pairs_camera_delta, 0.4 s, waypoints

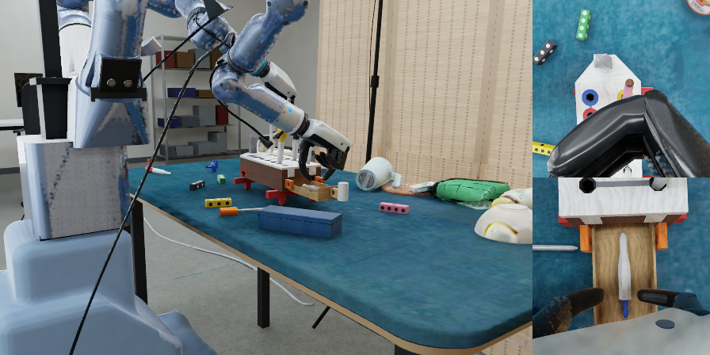R 114 2 1032, -16 85 50, 91 -8 42, 32, tips -7 94 118, -23 118 144, -25 79 89, -39 79 74, -58 82 68. L 17 -170 1275, -17 93 33, 90 0 44, 20, tips 2 98 118, 24 115 143, 24 77 86, 39 75 74, 56 75 66. Camera 266, 0 -98 -18

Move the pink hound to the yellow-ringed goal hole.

R: position x=+0 y=+0 z=+0 rotation rx=+0.1 ry=+0.0 rz=+0.0 grip=-2 thumb thumb_x=+0 thumb_y=+0 thumb_z=+0 index index_x=+0 index_y=+0 index_z=+0 | L: position x=-4 y=+1 z=-1 rotation rx=-0.6 ry=+0.1 rz=-0.9 grip=-20 thumb thumb_x=+0 thumb_y=+0 thumb_z=+0 index index_x=+0 index_y=+0 index_z=+0
